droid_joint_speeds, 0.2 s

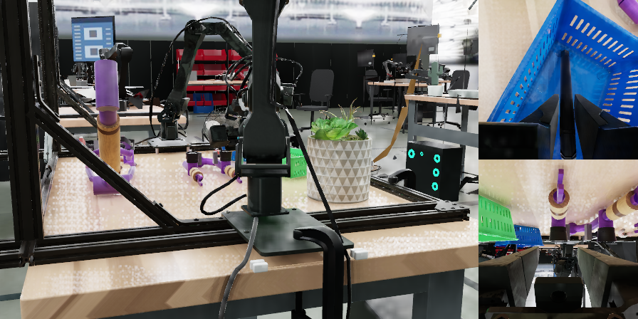R joints -20 91 30 30 -20 -11, 77 -79 86, -5 86 -51, -100 -5 0, 40. L joints 64 107 62 -52 35 76, 213 239 56, -35 -47 -81, -94 24 26, 11. Camera -283 -1223 269, 30 94 -17, 95 -30 0

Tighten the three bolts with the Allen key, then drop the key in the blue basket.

[0.00, 0.00, 0.00, 0.00, 0.00, 0.00, 0.49, -0.06, 0.01, 0.04, -0.06, -0.16, -0.01, 0.90]
